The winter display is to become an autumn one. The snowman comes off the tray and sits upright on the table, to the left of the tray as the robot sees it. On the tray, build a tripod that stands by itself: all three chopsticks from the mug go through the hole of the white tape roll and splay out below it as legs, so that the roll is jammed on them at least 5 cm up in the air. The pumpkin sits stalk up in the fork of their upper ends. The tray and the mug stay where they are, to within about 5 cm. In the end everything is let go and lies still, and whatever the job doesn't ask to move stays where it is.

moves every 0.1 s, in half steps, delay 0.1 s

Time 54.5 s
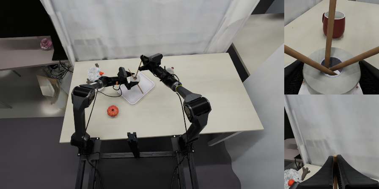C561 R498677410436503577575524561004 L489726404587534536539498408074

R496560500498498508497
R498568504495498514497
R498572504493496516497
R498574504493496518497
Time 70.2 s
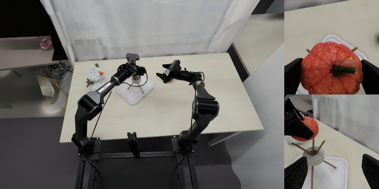C561 R528694399420530552554502584075 L489700404508578561599502485079

L508494504
L508496502
L508498500
L508500500
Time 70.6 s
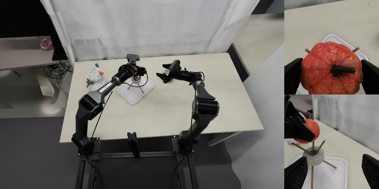C561 R528694399420530552554502584075 L489702404507579562599502486079

L506496500
L506490500
L506488498
L506488498
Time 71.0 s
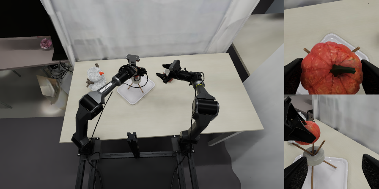C561 R528694399420530552554502584075 L489703404507578562599502486079

L506488498
L506488498
L504490498
L502490500
L502492500
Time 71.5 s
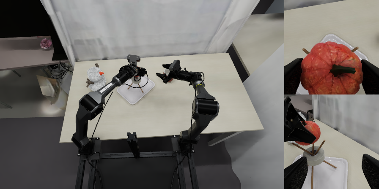C561 R528694399420530552554502584075 L489703404507578562599502486079

L500492500
L500492500
L500494500
L500494500
L500496500
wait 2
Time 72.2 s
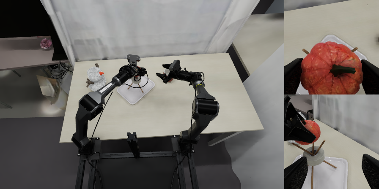C561 R528694399420530552554502584075 L489702404508578563599502486079

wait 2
L500502502
L500506504
L500514506
L498522508
L496530508
L494536508
L494536506
